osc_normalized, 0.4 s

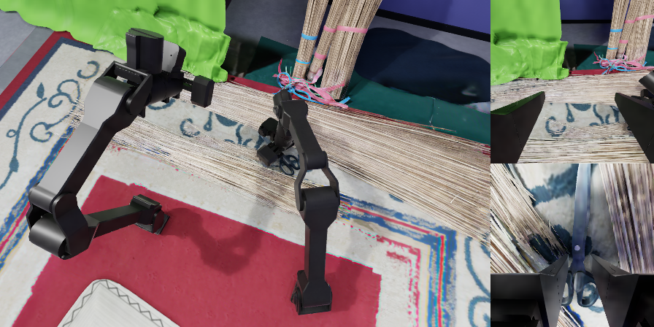R 390 -20 17, -4 -1 -100, 92 -39 -3, 27. L 353 253 303, 78 0 -62, 2 -100 2, 86. Camera 28 -47 795, 32 14 -93, 41 -91 0

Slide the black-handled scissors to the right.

[0.000, -0.004, -0.033, 0.000, 0.000, 0.000, 0.37, 0.000, 0.000, 0.000, 0.000, 0.000, 0.000, -1.00]
